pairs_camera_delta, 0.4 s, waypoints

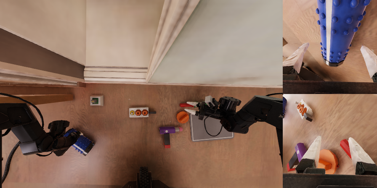R 294 79 530, -84 -20 50, 50 -65 58, 52. L -415 301 525, -16 47 87, 51 -71 48, 99. Camera 605, 0 3 -100

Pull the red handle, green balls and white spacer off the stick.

R: position x=+70 y=-10 z=-7 rotation rx=-18.1 ry=+3.5 rz=+17.6 grip=+1 | L: position x=+1 y=-13 z=-11 rotation rx=+1.4 ry=+0.0 rz=+0.3 grip=+2
